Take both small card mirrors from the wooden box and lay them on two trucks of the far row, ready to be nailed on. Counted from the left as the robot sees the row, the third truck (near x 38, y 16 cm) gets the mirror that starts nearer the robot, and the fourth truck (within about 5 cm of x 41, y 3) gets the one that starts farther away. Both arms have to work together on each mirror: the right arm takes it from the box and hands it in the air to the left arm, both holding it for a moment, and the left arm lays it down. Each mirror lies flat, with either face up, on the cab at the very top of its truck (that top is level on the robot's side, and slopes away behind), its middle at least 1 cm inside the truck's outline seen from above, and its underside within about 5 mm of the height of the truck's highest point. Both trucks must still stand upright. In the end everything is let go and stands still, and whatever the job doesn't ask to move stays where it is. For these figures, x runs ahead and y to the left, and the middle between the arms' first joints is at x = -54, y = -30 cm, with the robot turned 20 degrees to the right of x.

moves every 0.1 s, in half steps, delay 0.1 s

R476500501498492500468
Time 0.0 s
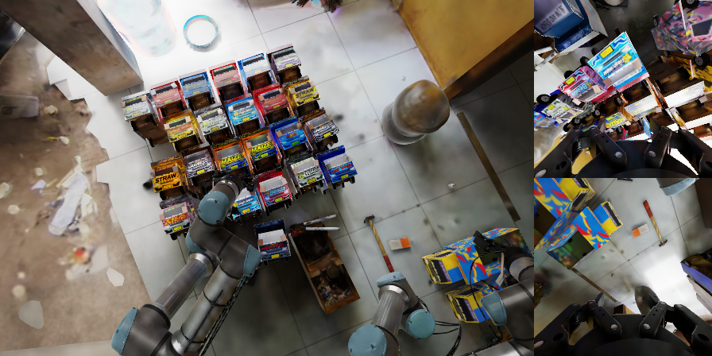C578 R693755252514587548404500528088 L476755307513587548403501524087

R454502500496484499468
R407504503490466497468
R371502504487452496490
R337504504483436494476
R315504503481424493490
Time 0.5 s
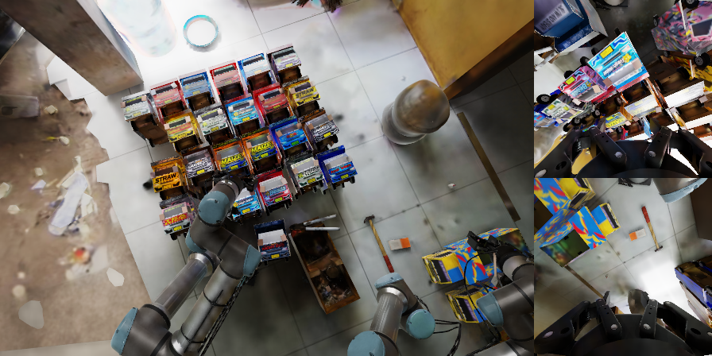C578 R684756253509588547401501517061 L476755307513587548403501524087

R305504503481416491500
R300504501480412489500
R304506501482408488500
R306506500482408488500
R310506500484406488500
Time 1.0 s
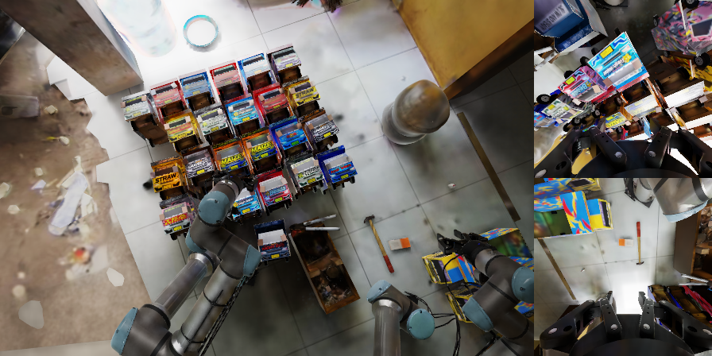C578 R655756253495592538404506474056 L476755307513587548403501524087

R312508498484406488500
R313512493486406486500
R315516491486406486500
R314524485488406484500
R314530481488406484500
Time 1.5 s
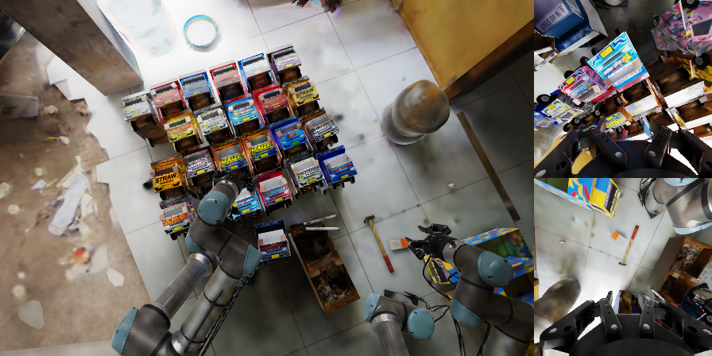C578 R627758253485596526428508431056 L476755307513587548403501524087

R313540473490406483500
R312548469490406483500
R313560459491406481500
R312570451491406481500
R314584441493406479500
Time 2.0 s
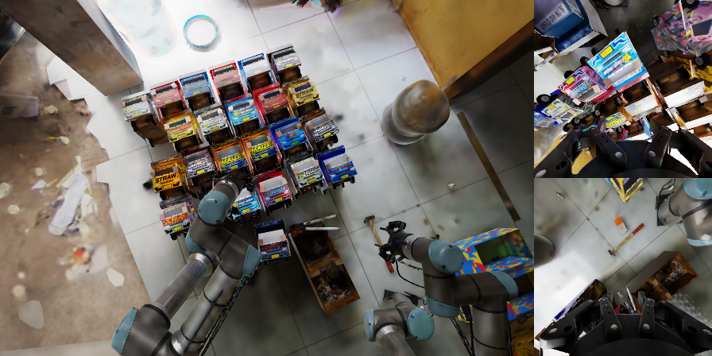C578 R599765250485598512470507405056 L476755307513587548403501524087

R315594433493408479500
R321612430493408479500
R325628429495410476500
R344640437495420478500
R363646446495428480500
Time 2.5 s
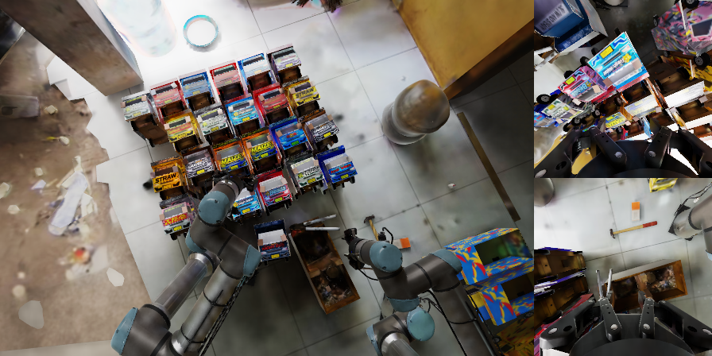C578 R572779241492600503518504402056 L476755307513587548403501524087

R392638460496448484500
R418630473499466490500
R441612484499480494500
R459598494499490496500
R473576498
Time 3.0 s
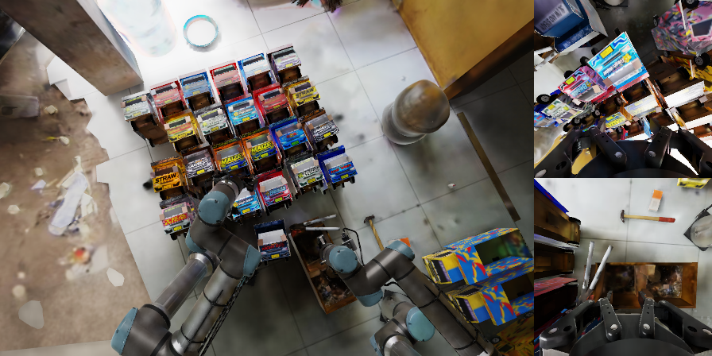C578 R556799235499600500542500409056 L476755307513587548403501524087

R484558500
R490538499
R496524501
R498514500
R498508500
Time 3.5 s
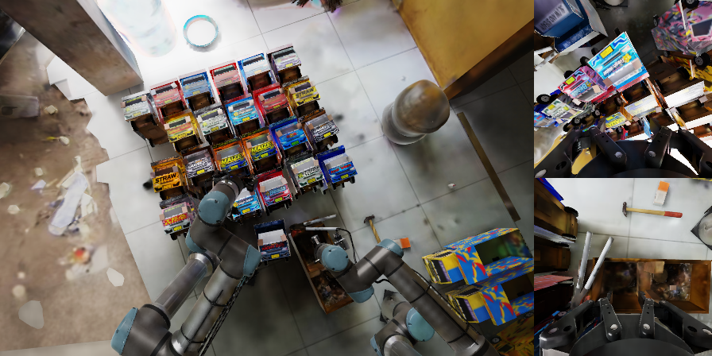C578 R553807235500600500544500410056 L476755307513587548403501524087

R500504500
hold
hold
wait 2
R499514504500500500484
R497530508500500500484
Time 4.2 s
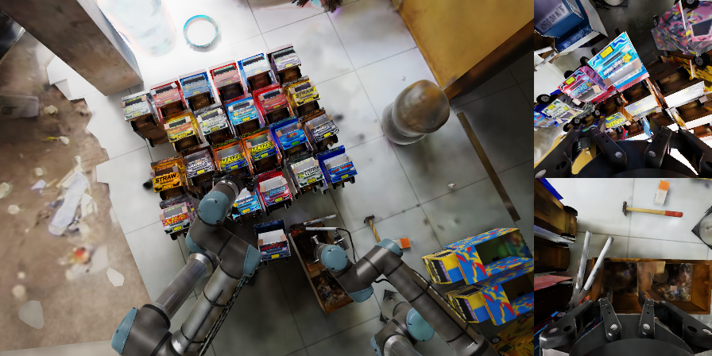C578 R553808235500600500544500410056 L476755307513587548403501524087

R496558517500498500484
R495582525
R498610527500498500491
R497630525
R498630518
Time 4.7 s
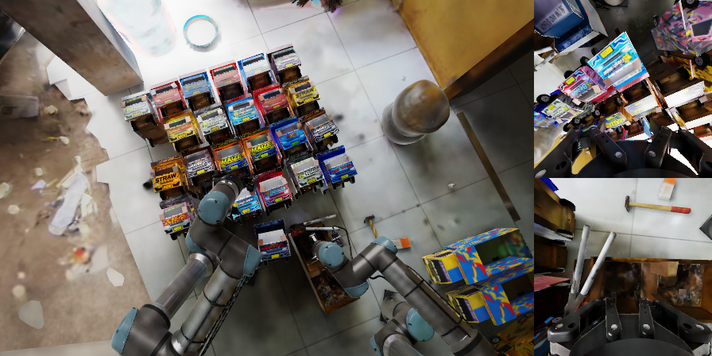C578 R553818237500600500544500410040 L476755307513587548403501524087

R500624512
R501608506
R503592504
R502574502
R502562502
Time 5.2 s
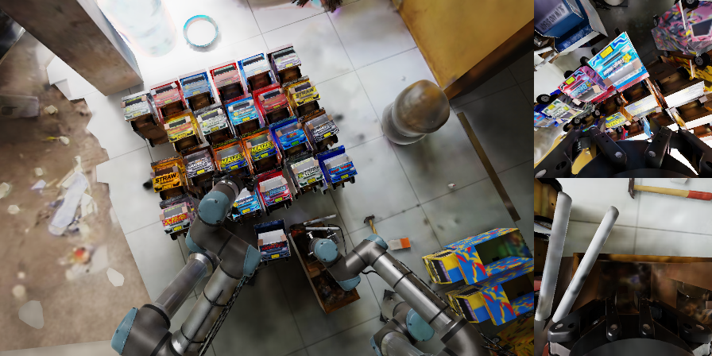C578 R553835239500600500545500410040 L476755307513587548403501524087

R500548500
R500536500
R500526500
R500518500
R500510502
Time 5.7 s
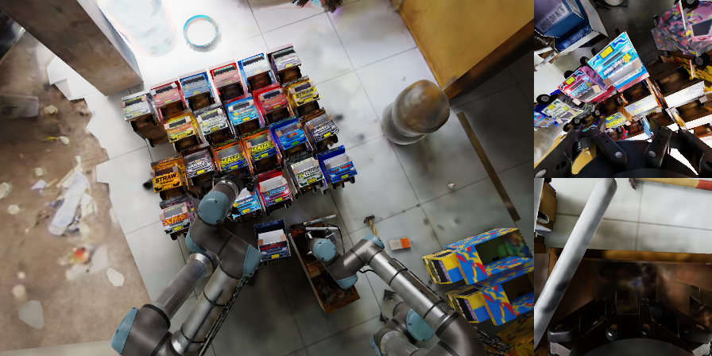C578 R553842239500600500545500410040 L476755307513587548403501524087

R500506502
hold
hold
hold
hold
R500500500500500500460
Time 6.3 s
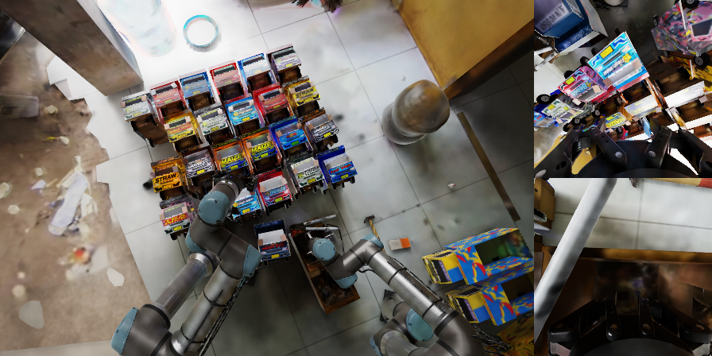C578 R553843239500600500545500410040 L476755307513587548403501524087

R500500500500500500460
R500500500500500500460
hold
R500500500500500500468
R500500500500500500478
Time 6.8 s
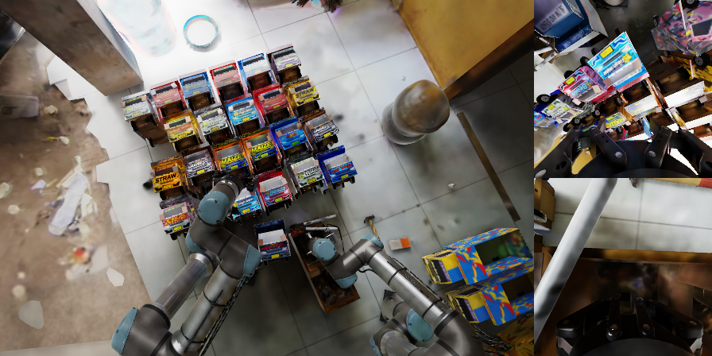C578 R553843239500600500545500410022 L476755307513587548403501524087

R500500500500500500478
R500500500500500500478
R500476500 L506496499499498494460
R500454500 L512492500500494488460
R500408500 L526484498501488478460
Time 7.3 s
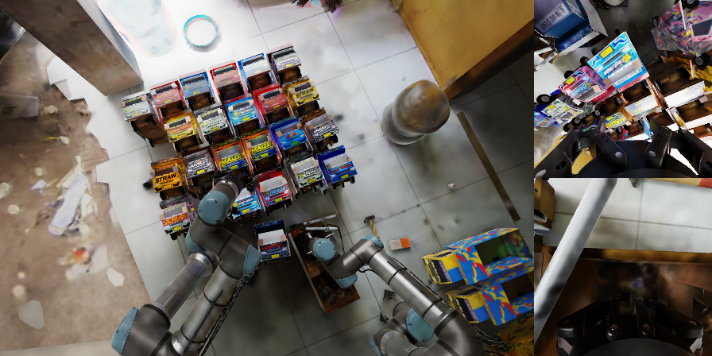C578 R553843239501600500545499410023 L476755307514587548403502524087

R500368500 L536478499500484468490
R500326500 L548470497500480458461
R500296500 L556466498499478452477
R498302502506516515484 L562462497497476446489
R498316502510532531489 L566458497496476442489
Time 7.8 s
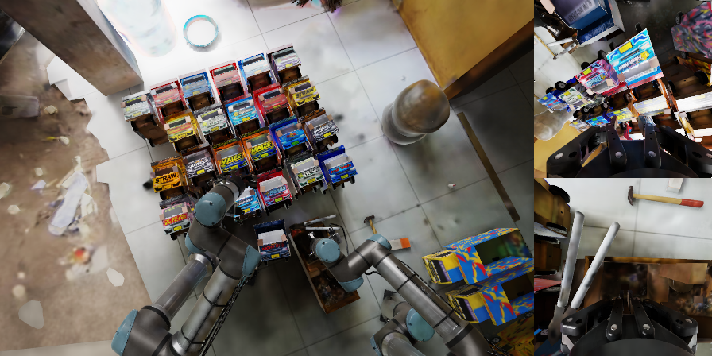C578 R553823239500600500544499410009 L482751307524583550403519516044

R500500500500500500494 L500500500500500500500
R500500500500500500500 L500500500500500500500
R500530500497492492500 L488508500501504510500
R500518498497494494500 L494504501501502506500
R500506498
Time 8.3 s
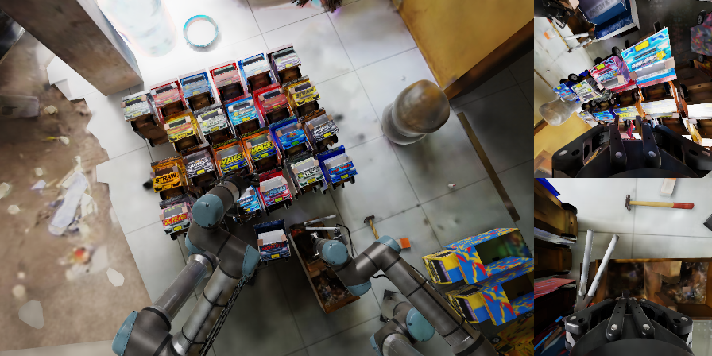C578 R553814240497600501541502409000 L485750307530581550405528512037

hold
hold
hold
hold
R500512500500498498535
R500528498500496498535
